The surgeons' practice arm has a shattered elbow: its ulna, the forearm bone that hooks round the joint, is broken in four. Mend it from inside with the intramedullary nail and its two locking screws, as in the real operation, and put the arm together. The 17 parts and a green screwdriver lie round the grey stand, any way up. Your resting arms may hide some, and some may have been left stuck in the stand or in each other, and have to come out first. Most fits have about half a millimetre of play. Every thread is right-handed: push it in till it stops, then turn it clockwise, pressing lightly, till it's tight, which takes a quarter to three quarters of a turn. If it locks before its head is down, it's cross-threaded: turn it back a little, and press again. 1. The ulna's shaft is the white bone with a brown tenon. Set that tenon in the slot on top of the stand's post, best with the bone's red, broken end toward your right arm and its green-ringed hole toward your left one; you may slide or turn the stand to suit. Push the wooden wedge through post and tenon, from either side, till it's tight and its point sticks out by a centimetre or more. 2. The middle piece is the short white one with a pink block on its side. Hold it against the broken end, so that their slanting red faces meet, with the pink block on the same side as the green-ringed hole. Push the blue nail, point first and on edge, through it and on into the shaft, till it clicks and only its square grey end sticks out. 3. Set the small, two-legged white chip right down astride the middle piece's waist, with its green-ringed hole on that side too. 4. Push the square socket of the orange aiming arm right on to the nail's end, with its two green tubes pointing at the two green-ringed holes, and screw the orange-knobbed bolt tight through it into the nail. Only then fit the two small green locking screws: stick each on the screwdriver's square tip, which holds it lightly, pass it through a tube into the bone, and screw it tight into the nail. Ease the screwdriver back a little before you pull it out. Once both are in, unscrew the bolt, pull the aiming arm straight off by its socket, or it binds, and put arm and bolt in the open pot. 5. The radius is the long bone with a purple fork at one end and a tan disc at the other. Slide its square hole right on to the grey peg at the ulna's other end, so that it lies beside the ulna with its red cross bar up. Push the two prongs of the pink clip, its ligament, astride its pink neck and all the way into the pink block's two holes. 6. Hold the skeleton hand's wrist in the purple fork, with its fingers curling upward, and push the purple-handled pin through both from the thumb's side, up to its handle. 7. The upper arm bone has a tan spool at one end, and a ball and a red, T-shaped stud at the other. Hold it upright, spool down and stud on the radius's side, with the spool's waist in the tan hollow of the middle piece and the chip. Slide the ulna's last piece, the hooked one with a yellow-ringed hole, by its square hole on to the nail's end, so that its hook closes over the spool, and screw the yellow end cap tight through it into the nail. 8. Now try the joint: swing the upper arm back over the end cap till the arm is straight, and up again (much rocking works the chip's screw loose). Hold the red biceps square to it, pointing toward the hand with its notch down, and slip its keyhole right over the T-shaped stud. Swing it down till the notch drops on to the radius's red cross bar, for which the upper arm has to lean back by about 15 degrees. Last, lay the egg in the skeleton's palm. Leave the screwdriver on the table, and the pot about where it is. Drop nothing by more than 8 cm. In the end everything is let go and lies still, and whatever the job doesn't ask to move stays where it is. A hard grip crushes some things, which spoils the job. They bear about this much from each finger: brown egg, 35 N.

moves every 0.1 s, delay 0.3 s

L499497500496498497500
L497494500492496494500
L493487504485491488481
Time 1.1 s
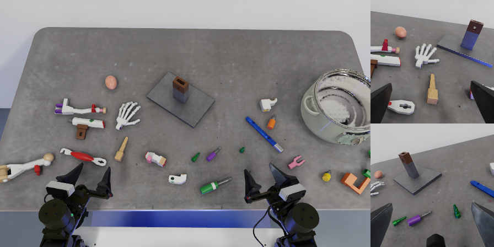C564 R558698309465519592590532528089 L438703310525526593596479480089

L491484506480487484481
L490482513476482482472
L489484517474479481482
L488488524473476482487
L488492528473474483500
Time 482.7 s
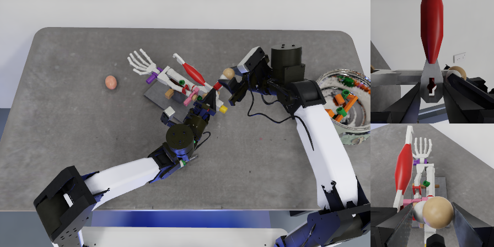C564 R530657360437556553563498578041 L523664350546494589517403485024

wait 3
L501500501
L501500502
L503499503
L503499503500500501490
L503500503
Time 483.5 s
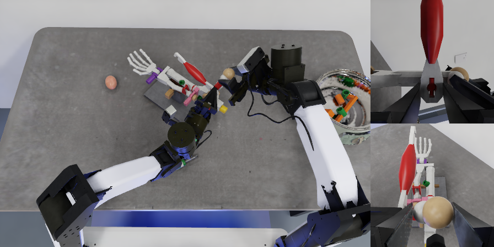C564 R530657360437556553563497578041 L523664352546495589517403485024

L502500502
L501500501
L501500501
hold
hold
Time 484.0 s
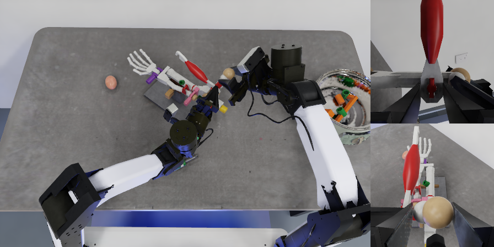C564 R530656360437556553563497578041 L524664353546495589518403486024

L501500501498500499490
L501500501497500497490
L501500500493500492490
L501500500490501488490
L501500500487501486490
L501500500486501484490
L501500500485501484490
L500500500485502483490
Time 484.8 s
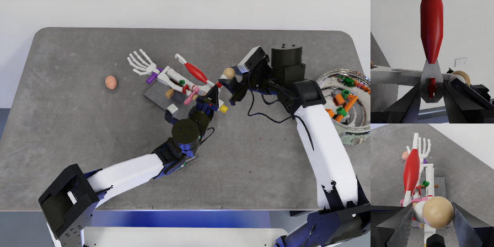C564 R530656361437556554563497577041 L524664353545499590508401494024

L501501500485502483490
L502500499485502483490
L502500499485502483490
L502501499485502483490
L502501498486502484490
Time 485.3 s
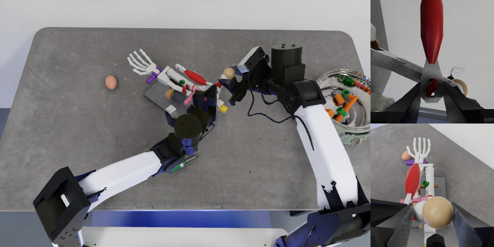C564 R530656361437556554563497577041 L525664353545508589484403516024

L502500498487502484490
L502500499490502488490
L502500499493501491490
L502500499496501495490
L502500499498501497490
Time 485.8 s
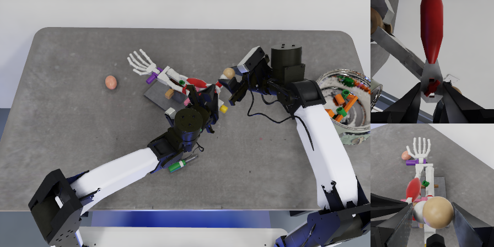C564 R530656361437556554563497577041 L524664353548515587463414535024

hold
hold
L501500500
L501500500498500499490
L501500499497499499490
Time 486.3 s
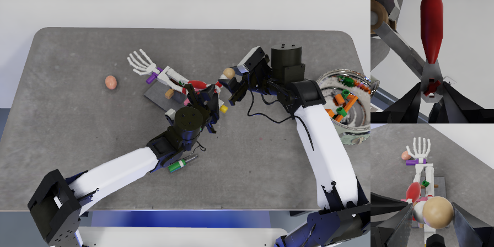C564 R530656361437556554563497577041 L524664353548516586458418539024

L500500500497498499490
L500500500497498497490
L500500500496498496490
L500500500496498495490
L500500500496499495490
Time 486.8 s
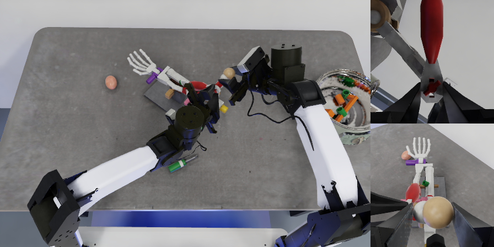C564 R530657361437556554563497577041 L524664353548519586457420541024

L500500500496499495490
L500500500496500495490
L500500500497500496490
L501500500497500497490
hold
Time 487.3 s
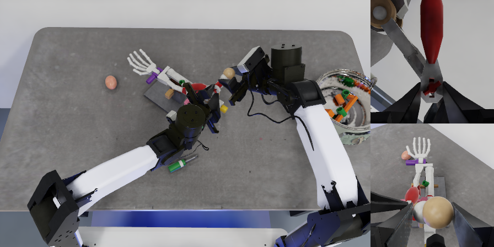C564 R530657361437556554563497577041 L524664353547521586451425545024

hold
hold
hold
L500500500
L499500500500500500490
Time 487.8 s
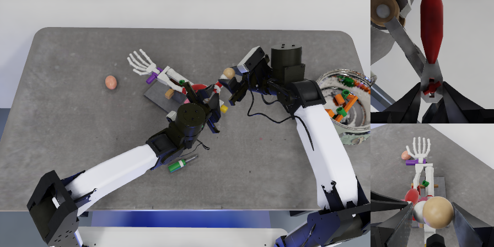C564 R530657361437556554563497577041 L524664353548522585450427547024

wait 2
L500501500500500501514
L500501500500500501514
L500500500500500501512
L497500501
L497500501
L497501501
L498501500
L497499496
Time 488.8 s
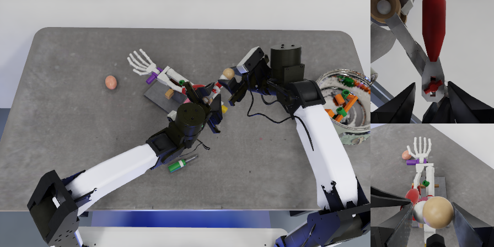C564 R530657360437556553563497578041 L525664353549522584450428548036

L495498492
L488500489501500504500
R501501501499501500490 L482502489502500509500
L471510499503499520520
L463517510504499530520
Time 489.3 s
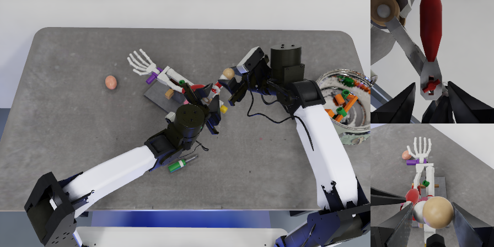C564 R530657360437556553563497578041 L523663351548522585450427547036

R501501500500501500514 L454525518504500539521
R501501500500501500514 L450528519503501543511
R505496497500501500512 L448527515501504545506
R509498490497500499500 L447527513499506545500
R512497487496500499500 L446527509496508545500
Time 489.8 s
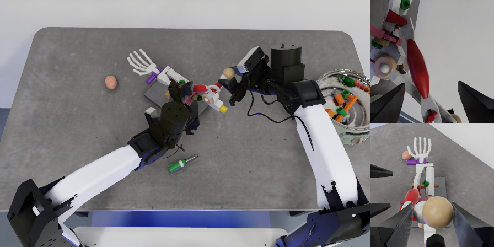C564 R530656361437555554563496577046 L508669354536534587482411543062

R512495485497499500500 L446527506494509544500
R506499489 L445526501492511544500
R501504493497498500500 L443523499491513543500
R498507496497498499500 L444522497489514540500
R499506497 L447523497487515538500
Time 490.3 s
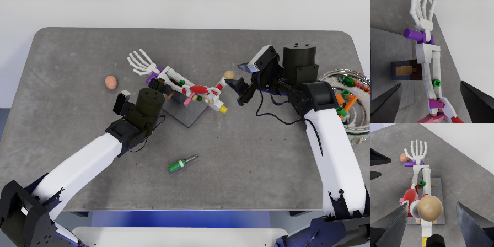C564 R535651358438555556565496576053 L482680360513555583545423545065

R499506497 L456526509488513531500
R499506496 L465527521490512525500
R499505497 L473531536494510519500
R499504498 L476532544497509515500
R499503499 L476534547500507512500
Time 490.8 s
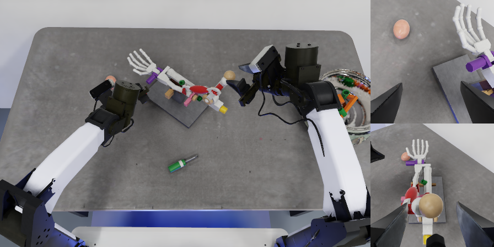C564 R535651357437555555564497577053 L458690363492570571586468541065

R499502499 L474534547501507511500
L473534542501506510500
L473533538500506509500
L479525528500505507500
L486517520501504505500
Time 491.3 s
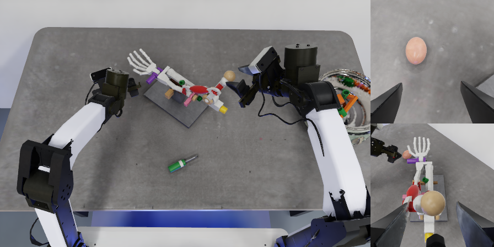C564 R535652357437556554564498577053 L445708382483571568594492532065

L494507511501502502500
L500502506
L501499503
hold
hold
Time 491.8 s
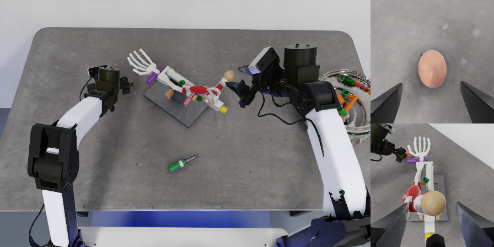C564 R535652357437556554564498577053 L436718391480570568596501527065

hold
hold
hold
hold
hold
hold
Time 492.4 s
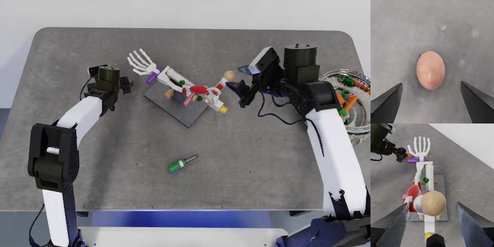C564 R535652357437557554564498577053 L436718392481570569596500527065

hold
L499504503
L498507507
L497512512501499500500
L496514514
L496513513
L497507508
L498505506
L498505506501500501500
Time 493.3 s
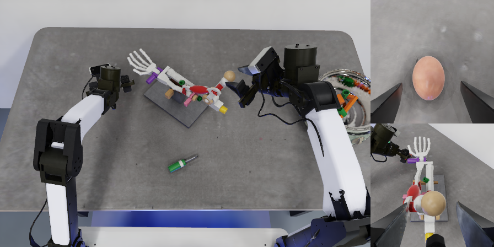C564 R535652357437557554564498577053 L436723396481570569596500527065

L498507506
L497507506
L497505506
L498503503
L499503503
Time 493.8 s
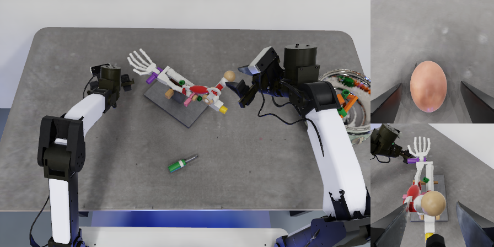C564 R535652357437557554564498577053 L435726400480569570596500528065

L498504504
L498504502500500500494
L499502500500500500494
L500501500500500500489
L500501499500500500489
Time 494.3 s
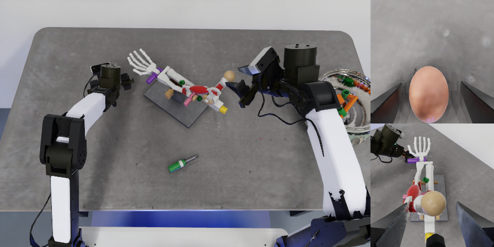C564 R535652357437557554564498577053 L434727402480569570596500528064

L500501499500500501489
L500501499499500501489
L499501500500500500489
L499501499500500500489
L500500500500500500489
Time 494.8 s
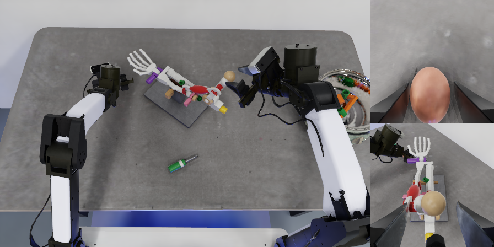C564 R535652357437557554564498577053 L434727402480568570596499528047

L500501500499500500494
L500501499499500500494
L500501499500500500494
L500501500500500500504
hold
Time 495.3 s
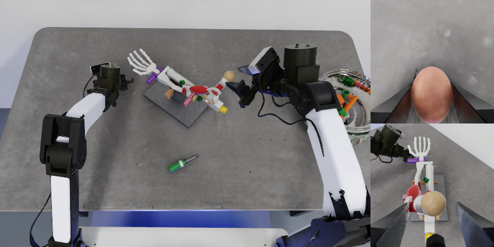C564 R535652357437557554564498577053 L434727402480568570596500528042

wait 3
L500496499
L500492499
L500481494
L500469490
L501457482
L502453475502501500500
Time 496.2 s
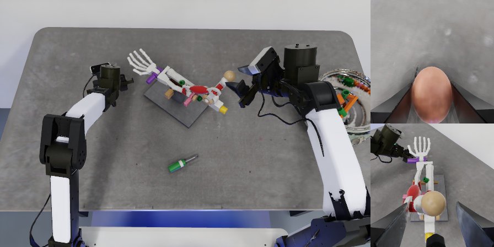C564 R535652357437557554564498577053 L434727401480569569596500528042

L512453477500506499500
L520452484500510499500
L531452491499515498500
L537450497499518498500
L540447496500519498500
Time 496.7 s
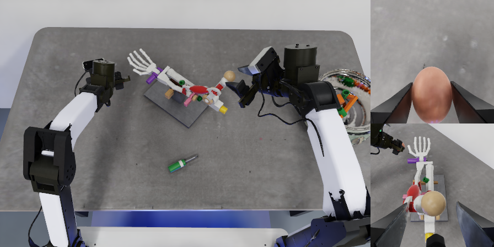C564 R535652357437557554564498577053 L435709392483570569597500524042

L540448492500520498500
L539449487500520498500
L537449485500519498500
L532462490500516498500
L528474496500514498500
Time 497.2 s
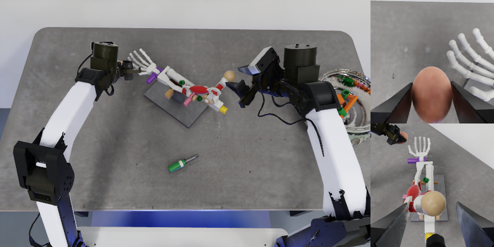C564 R535652357437557554564498577053 L452687389504572569600497497042

L519495506500509499500
L513507512500505499500
L509509514
L507504512502502499500
L506499510503501499500
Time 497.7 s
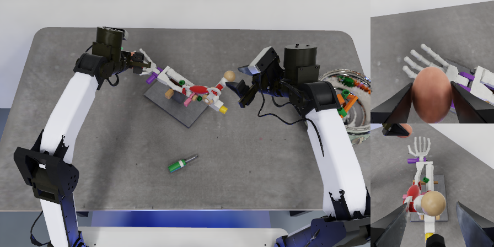C564 R535652357437557554564498577053 L464677388520573566597494477042

L506498509503501499500
L505498508503501499500
L504498508503501499500
L504498508503501499500
L504498508503500499500
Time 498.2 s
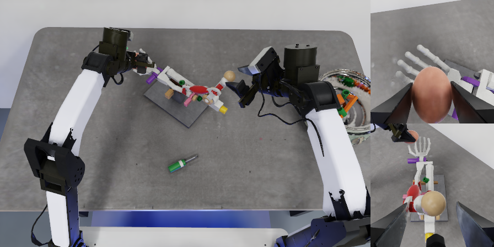C564 R535652357437557554564498577053 L466682392521574565597494476042

L504497507503500499500
L503495505503500499500
L503493504503501498500
L502492504503501498500
L502493503503500499500
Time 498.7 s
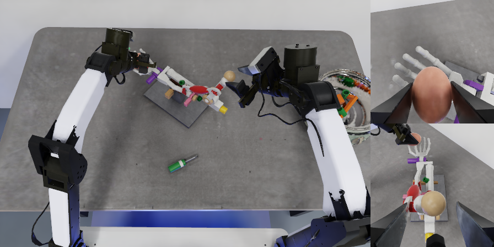C564 R535652357437557554564498577053 L466684394521574564597494475042

L502493503
L501493503
L501494502
L501495501
L501496501
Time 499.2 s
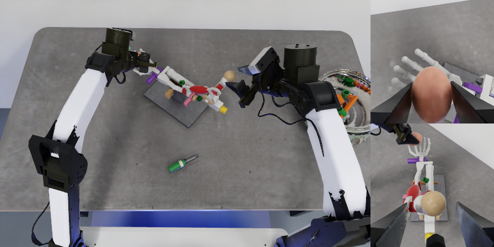C564 R535652357437557554564498577053 L467684394522573565597494475042

L500497500
L500498500
hold
hold
hold
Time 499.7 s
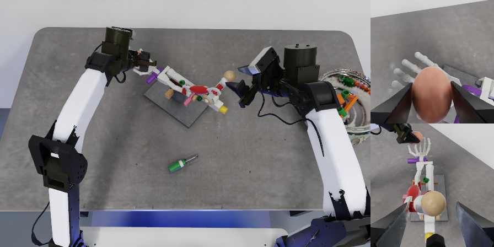C564 R535652357437557554564498577053 L467683395522572566597494475042

hold
L500503501499499499500
L501505503499497499500
L502510507498493498500
L502515510497491498500
L501514507497493498500
L499513505498494499500
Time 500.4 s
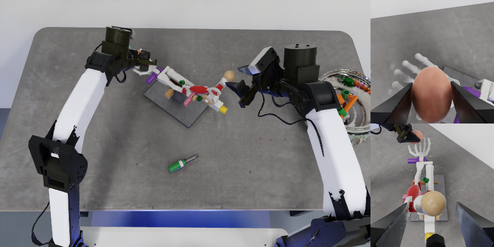C564 R535652357437557554564498577053 L467682396521571567597493477042

L500511506498494499500
L501511507498494499500
L501513504498496499500
L500512503498497499500
L500510503
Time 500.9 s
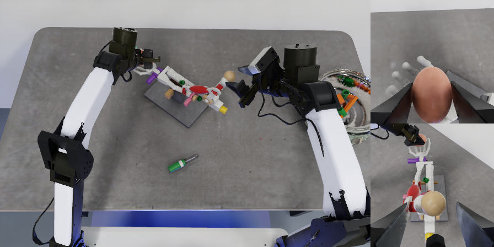C564 R535652357437557554564498577053 L468687399516572568599490487042

L500510503
L500509504
L500509503
L499508502
L499505502500499501514
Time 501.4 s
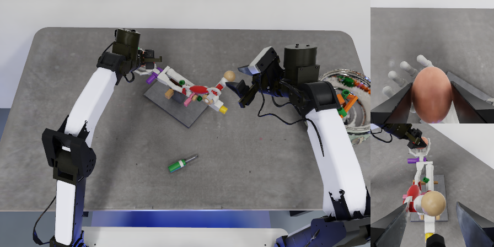C564 R535652357437557554564498577053 L469689400515573567599489491042

L499506501
L499506500499499501496
L499507499498500500489
L499506499498500500493
L500505499
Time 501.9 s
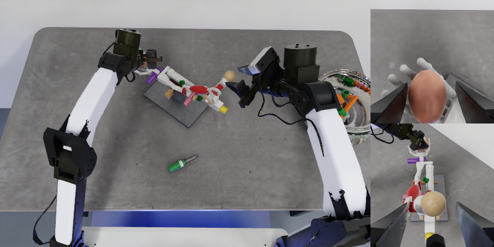C564 R535652357437557554564498577053 L469690401514572568599489491052

L500504500
hold
L500499500500500500508
L500499500500500500508
L500499500500500500505
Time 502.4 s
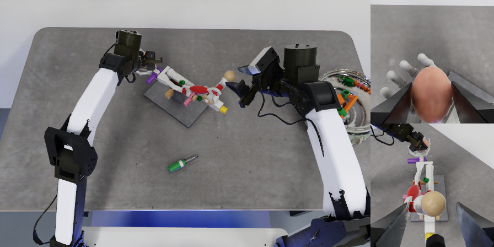C564 R535652357437557554564498577053 L468692401513573567599490492043

hold
hold
hold
hold
hold
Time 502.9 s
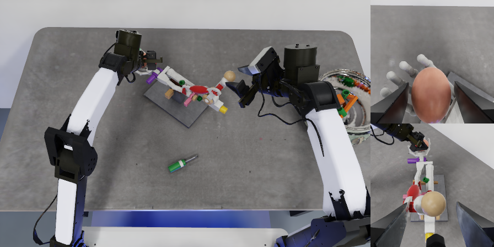C564 R535652357437557554564498577053 L468692401513573567599490491051

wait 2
R503496498 L499498499
R507492495 L499496497
R512484490 L499491493
R516479487 L498485489
R514481488 L496476484
R510487491 L496473481
R505494495 L498481486
R502497497 L499485487
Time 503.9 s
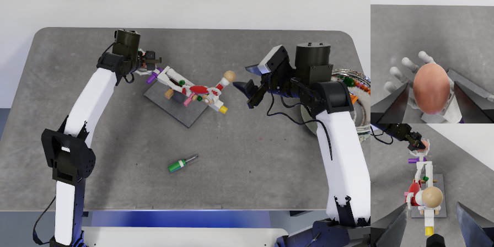C564 R539647353438556554564498577053 L468689398513574566599490492051

R501498499 L498488487
R501498500 L498485487
R501498500 L499485490
R501498500 L499489491
L499493493
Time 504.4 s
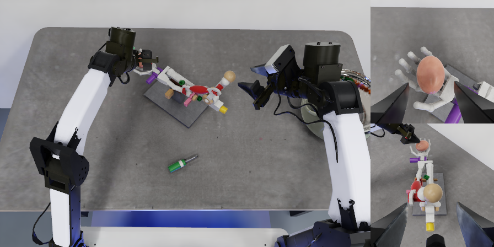C564 R541645351437557553564498577053 L466680392514573567599489491051

L499493494
L499493494
L499492493
L499492493
L499493494
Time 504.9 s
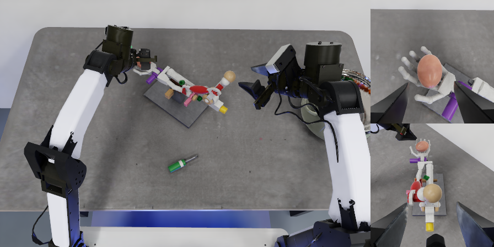C564 R541644351437557554564498577053 L466676390514573567599489491051

L499496496
L500497498
L500498498
L500498498
L500498499
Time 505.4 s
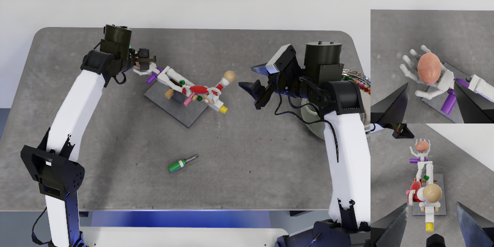C564 R541644351437556554564498577053 L466674388514573567599489491051

L500497499
L500497499
L499497500
hold
hold
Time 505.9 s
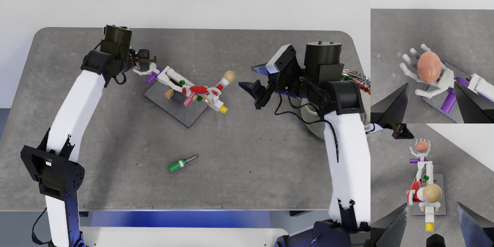C564 R541644351437556554564498577053 L466674388514573566599489491051

hold
hold
hold
hold
hold
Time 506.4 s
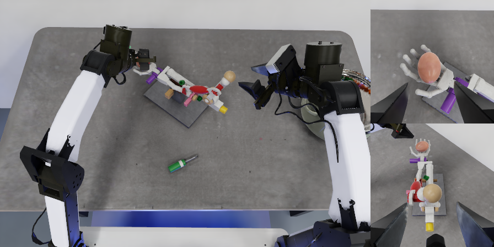C564 R541644351437556554564498577053 L466674387514573567599489491051

hold
hold
hold
hold
hold
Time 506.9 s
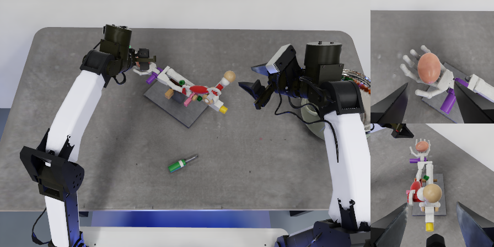C564 R541644351437556554564498577053 L466673387514573567599489491051

hold
hold
hold
hold
hold
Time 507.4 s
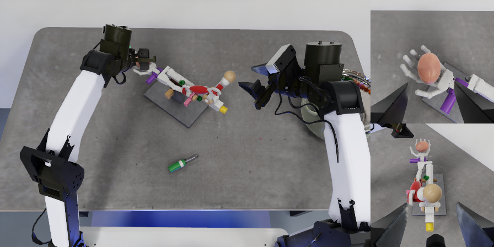C564 R541644351437556554564498577053 L466673387514573567599489491051

done
